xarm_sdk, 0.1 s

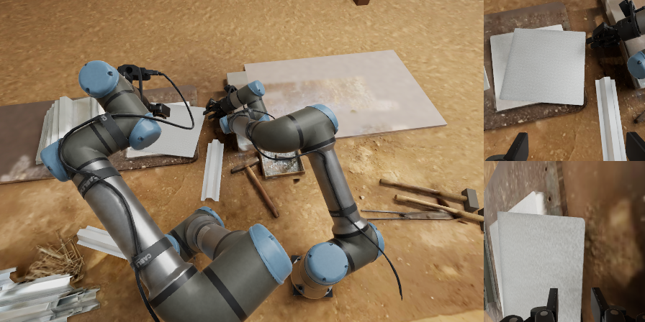R 727 211 55, 2 79 -62, -2 -61 -79, 34. L 377 308 430, 49 -1 -87, -1 -100 0, 88. Camera -198 -10 1074, 54 3 -84, 5 -100 0
right.set_servo_cartesian([726.8, 210.6, 54.8, -128.0, 0.2, -1.8])
right.set_gripper_position(326)
left.set_servo_cartesian([376.6, 308.2, 429.6, 180.0, -29.5, -0.7])
left.set_gripper_position(850)

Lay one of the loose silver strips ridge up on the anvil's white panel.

right.set_servo_cartesian([710.7, 214.0, 66.4, -126.8, 0.5, -5.5])
right.set_gripper_position(334)
